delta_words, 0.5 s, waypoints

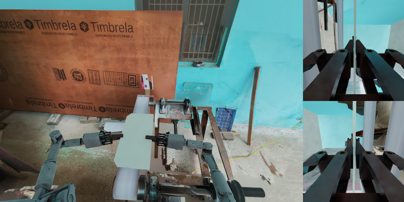R -18 645 511, -98 1 17, 1 100 0, 4. L -174 647 524, 99 0 17, 0 -100 1, 4. Base. Camera 1541, 0 60 80, 100 0 0

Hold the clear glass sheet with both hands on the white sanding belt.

R down 4 tipaway 0 close 4 L down 4 tipleft 1 close 4 B500500500
